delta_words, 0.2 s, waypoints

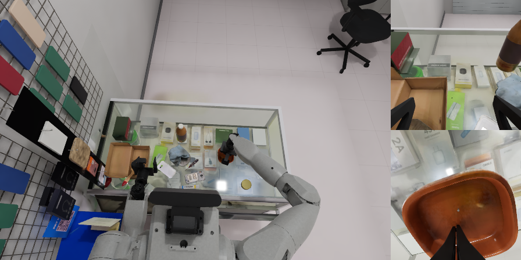R 231 1314 486, 0 100 0, -94 0 35, 1. L -245 1189 405, 5 36 93, 100 -1 -5, 89. Camera 1336, 2 90 44, 100 -2 0

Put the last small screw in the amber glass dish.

R left 1 tipaway 0 open 33
